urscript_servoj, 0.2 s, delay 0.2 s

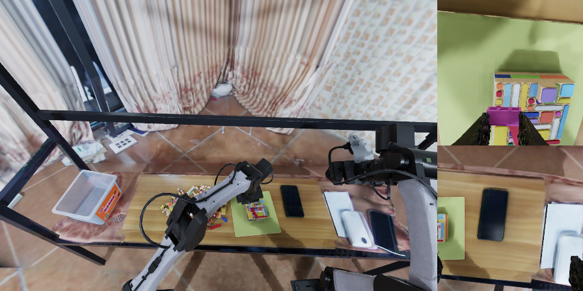R joints -14 76 100 -84 -7 -12, 273 -356 326, 49 0 -87, -1 -100 0, 94. L joints -51 140 130 -70 0 -57, 323 -92 76, 11 -14 -99, 9 -99 15, 23. Camera -48 63 843, 67 -5 -74, -6 -100 1
servoj([-0.2491, 1.3314, 1.7400, -1.4716, -0.1192, -0.2150]) # right
rq_move(0) # right
servoj([-0.8959, 2.4393, 2.2628, -1.2145, 0.0066, -1.0031]) # left
rq_move(193) # left

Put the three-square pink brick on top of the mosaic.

servoj([-0.9085, 2.4740, 2.2307, -1.1068, 0.0068, -1.0330]) # left
rq_move(204) # left
